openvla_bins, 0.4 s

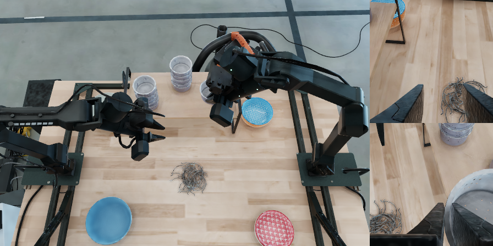R 72 -69 795, -60 19 78, 26 -88 41, 5. L -73 31 842, 81 22 54, 8 88 -47, 28. Camera 1022, -2 -44 -90

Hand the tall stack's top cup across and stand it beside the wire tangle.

106 204 146 127 110 90 0 162 112 120 130 95 145 89
